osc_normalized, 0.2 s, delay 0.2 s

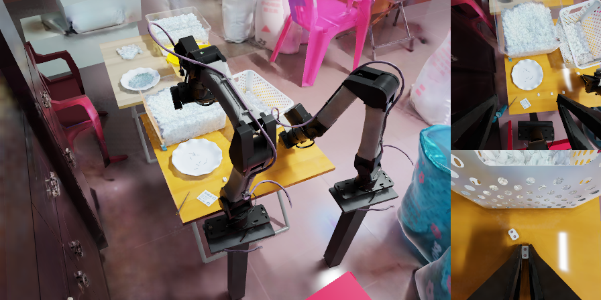R 311 -69 14, 61 18 -77, 27 -96 0, 9. L 274 275 319, 47 1 -88, -1 -100 -1, 90. Camera -559 448 991, 66 -21 -72, -31 -95 -1

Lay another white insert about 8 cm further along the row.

[0.007, 0.005, 0.062, 0.007, -0.007, 0.000, 0.86, 0.000, 0.000, 0.000, 0.000, 0.000, 0.000, -1.00]
